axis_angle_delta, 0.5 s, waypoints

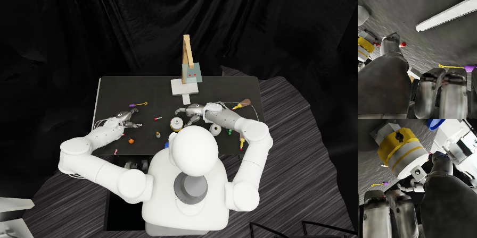R 427 50 105, -43 56 -71, -80 -60 1, 91, tips -55 -50 201, -53 -156 200, -17 -80 100, 3 -81 93, 21 -87 83. L 418 355 59, 11 -41 -90, 96 26 0, 95, tips -49 52 199, -52 164 197, -13 80 100, 8 81 93, 26 87 83. Camera 1 43 1275, 35 2 -94, 9 -100 1

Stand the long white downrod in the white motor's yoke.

right position: 0.0 0.0 0.0; gripper: 9.3; thumb: 0.0 0.0 0.0; index: 0.0 0.0 0.0
left position: -3.2 5.1 -1.6; rotation: 0.98 0.10 -0.17 10.3
